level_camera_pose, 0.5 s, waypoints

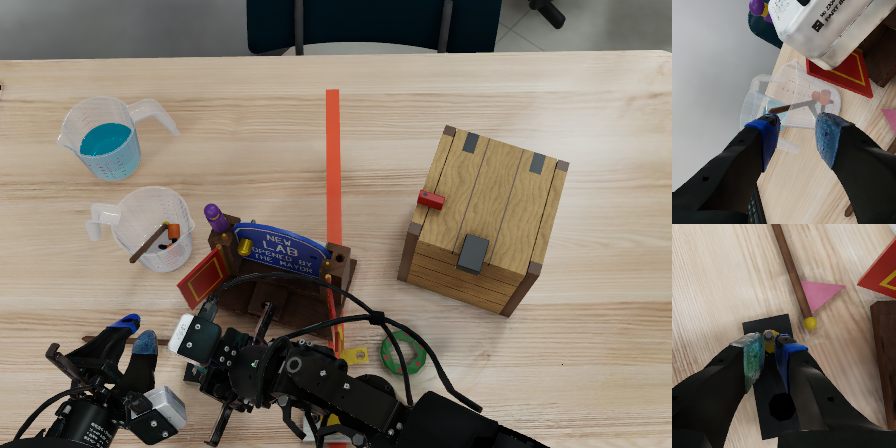R -155 827 205, -66 71 24, 35 1 94, 6. L -206 732 222, 29 23 93, 36 87 -33, 23. Camera 865, 0 90 43, 100 0 0
R461707301434571524535501594006 L449683306529523593536587467023

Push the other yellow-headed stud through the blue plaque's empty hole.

R460698301433571524535500594000
